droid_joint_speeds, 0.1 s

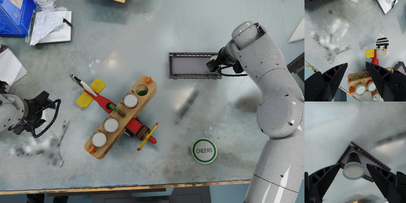R joints 16 -66 -66 -46 -76 -40 -38, 613 -284 119, 22 13 -97, -52 85 0, 72. L joints 95 45 -82 -112 157 23 43, 380 339 237, 24 -11 -96, 74 -62 26, 59. Camera 120 6 1026, 34 -2 -94, -5 -100 0

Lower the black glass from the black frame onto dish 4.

[0.00, 0.00, 0.00, -0.02, 0.01, 0.00, 0.02, 0.24, 0.00, 0.00, 0.00, 0.00, 0.00, 0.00, 0.00, 0.34]
